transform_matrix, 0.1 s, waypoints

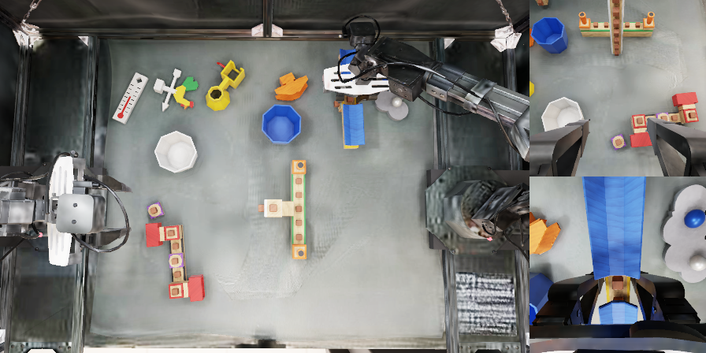R 253 -188 62, 0 0 -100, 1 -100 0, 31. L -6 236 270, 0 -58 -81, -100 0 0, 55. Camera -8 10 864, 10 -1 -100, 1 -100 1
right matrix: 1.000 0.015 0.002 0.253 0.015 -1.000 0.002 -0.188 0.002 -0.002 -1.000 0.062; gripper: 0.031
left matrix: 0.000 -1.000 0.004 -0.006 -0.815 -0.002 -0.580 0.236 0.580 -0.003 -0.815 0.270; gripper: 0.055

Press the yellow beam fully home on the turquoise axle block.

right matrix: 1.000 0.017 0.003 0.255 0.017 -1.000 0.005 -0.185 0.003 -0.005 -1.000 0.056; gripper: 0.017
left matrix: 0.003 -1.000 0.005 -0.006 -0.816 -0.005 -0.578 0.236 0.578 -0.003 -0.816 0.270
